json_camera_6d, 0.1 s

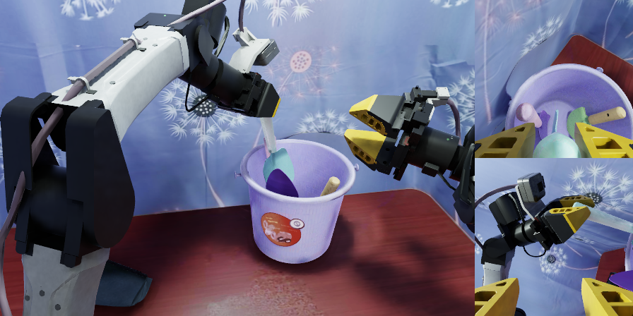R 176 -51 563, -86 -37 36, 6 62 78, 45. L 50 -89 672, 69 29 67, 63 23 -75, 27. Camera 563, 0 -85 -53
{"right": {"position": [0.176, -0.051, 0.563], "rotation": [0.511, -0.689, 0.514, 0.055, 0.623, 0.780], "gripper": 0.045}, "left": {"position": [0.050, -0.089, 0.672], "rotation": [0.368, -0.930, 0.027, 0.626, 0.226, -0.746], "gripper": 0.027}}

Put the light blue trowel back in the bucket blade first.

{"right": {"position": [0.176, -0.051, 0.563], "rotation": [0.512, -0.689, 0.513, 0.056, 0.623, 0.780], "gripper": 0.045}, "left": {"position": [0.052, -0.064, 0.684], "rotation": [0.361, -0.932, 0.020, 0.611, 0.221, -0.760], "gripper": 0.000}}
